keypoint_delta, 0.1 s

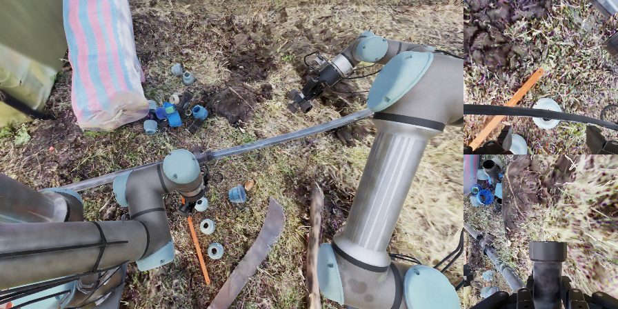R 280 778 600, -68 62 -38, 56 78 28, 34. L -118 790 195, 0 100 0, 45 0 89, 88. Camera 872, 0 91 42, 100 0 0

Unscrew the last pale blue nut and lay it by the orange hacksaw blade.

R503499507520533515482479497
